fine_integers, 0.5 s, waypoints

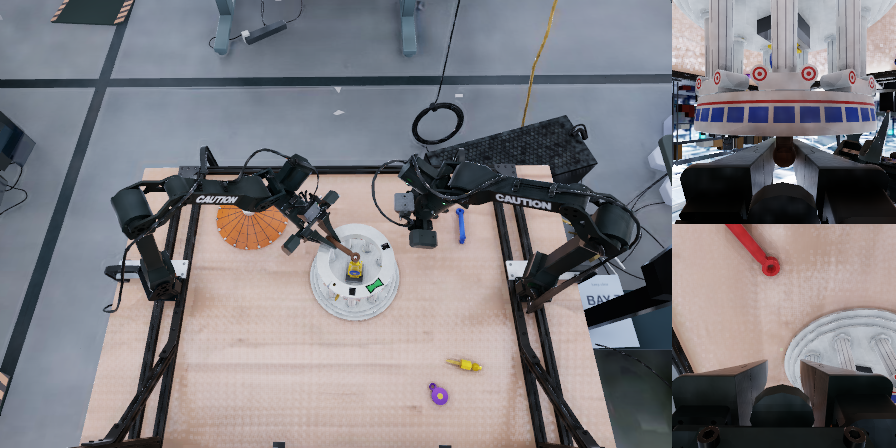R 151 -149 134, 10 34 -94, -99 0 -10, 27. L 81 29 152, -56 -75 -36, 80 -60 0, 13. Camera -265 1 1040, 41 3 -91, 1 -100 -2
15074,-14932,13389,-20047,19730,2449,2722,8114,2947,15204,20006,10015,-13758,1256

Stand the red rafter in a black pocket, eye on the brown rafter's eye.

21302,-23310,7034,-26737,14280,1914,2778,8117,2943,15198,20005,10013,-13755,0
